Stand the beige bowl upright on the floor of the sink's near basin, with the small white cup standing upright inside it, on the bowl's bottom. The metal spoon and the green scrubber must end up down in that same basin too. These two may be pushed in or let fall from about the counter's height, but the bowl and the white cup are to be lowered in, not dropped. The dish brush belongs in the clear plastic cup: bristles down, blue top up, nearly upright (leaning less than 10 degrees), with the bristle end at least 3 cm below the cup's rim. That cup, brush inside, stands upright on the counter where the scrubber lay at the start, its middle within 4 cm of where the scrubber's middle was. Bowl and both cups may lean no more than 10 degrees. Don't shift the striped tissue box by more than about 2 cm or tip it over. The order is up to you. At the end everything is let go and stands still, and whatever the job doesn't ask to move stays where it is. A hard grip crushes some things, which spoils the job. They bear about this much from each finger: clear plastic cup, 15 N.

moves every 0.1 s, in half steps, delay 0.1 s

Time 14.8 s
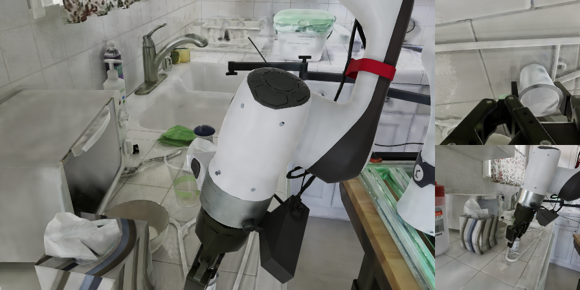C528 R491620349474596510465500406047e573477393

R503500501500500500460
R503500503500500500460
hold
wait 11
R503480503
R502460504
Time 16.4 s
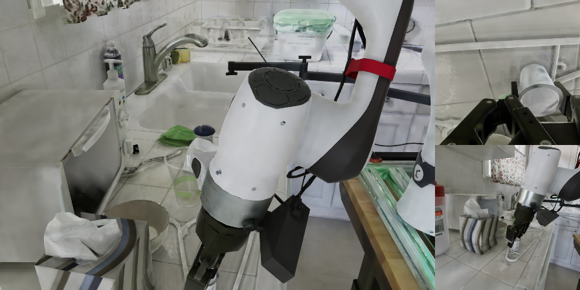C528 R491620349474596509465500406047e574476394

R504420514502498499490
R505382522502494499490
R500346548502482499490
R496324570504470500490
R476332589506454499490
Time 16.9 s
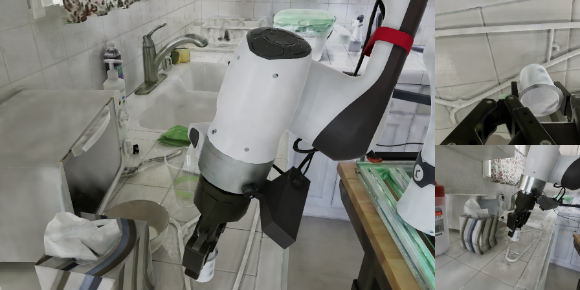C528 R490607352474596507467498406047e582472396

R462348598506442499490
R443396589504436500490
R425438577504434498490
R405500557503436497490
R384540539500438496490
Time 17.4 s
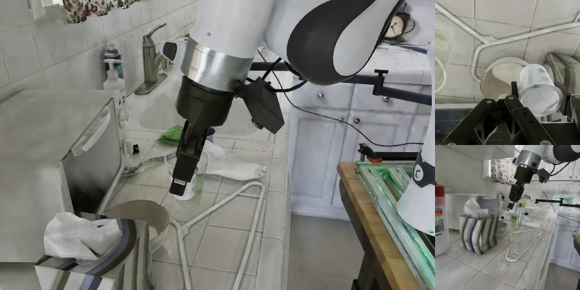C528 R480585371471596500502501400047e595468400

R379568514498446496490
R380584501497454497490
R395578490495466498490
R412562484495474498490
R430540485496480500490
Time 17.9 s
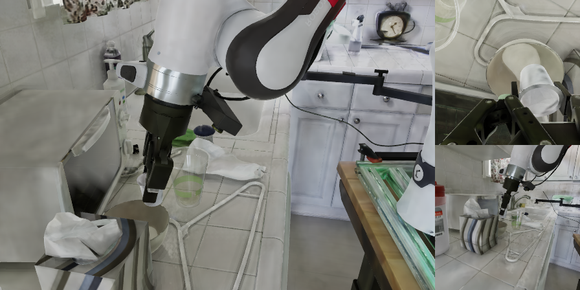C528 R467596376474596495525502403047e581472402

R443522486496484500490
R455506487496488502490
R465498489496492502490
R469494490496492502490
R474494490496494502490
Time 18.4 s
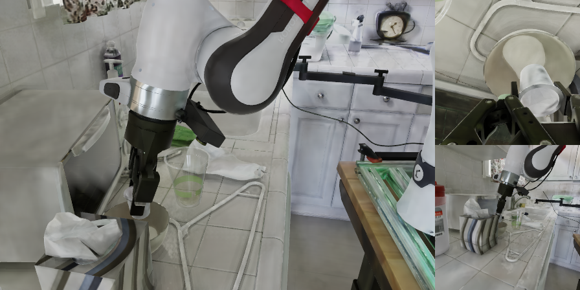C528 R462601375475596493530501405047e573476403

R474494492496494502490
R476496491496494502490
R479496492496494500490
R486500493
R493500494
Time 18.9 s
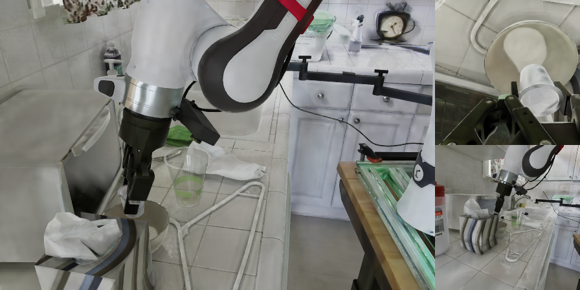C528 R459600374474596491533500405047e572476403

R500502496
R505500496
R505498498
R506498499
R505498502
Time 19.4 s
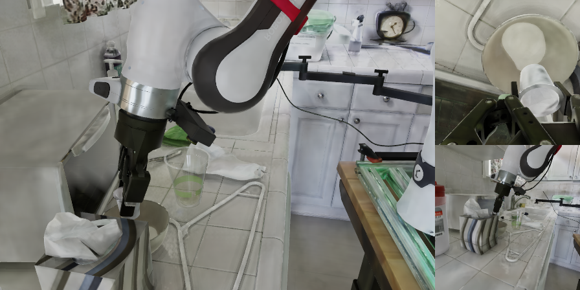C528 R458601374474596490533499406047e571477403

R505498502
R503496503
R503496503
R503496501
R503496501
R503496501
R503496501
R503496501
hold
